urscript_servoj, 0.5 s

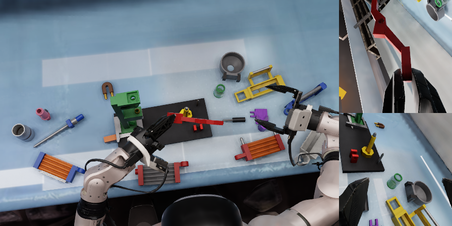R joints -44 -69 70 52 82 -61 71, 313 -227 154, 50 83 -26, 81 -32 50, 83. L joints -15 29 -2 -28 78 -45 -16, 291 17 191, 63 -77 -8, 39 41 -82, 10. Camera 86 37 952, 28 -3 -96, -10 -100 0
servoj([-0.7627, -1.2117, 1.2286, 0.9106, 1.4287, -1.0716, 1.2452]) # right
rq_move(3) # right
servoj([-0.2611, 0.5036, -0.0413, -0.4840, 1.3688, -0.7814, -0.2766]) # left
rq_move(226) # left

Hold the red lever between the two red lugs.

rq_move(1) # right
servoj([-0.2756, 0.4982, -0.0512, -0.4823, 1.3515, -0.7817, -0.2797]) # left
rq_move(255) # left
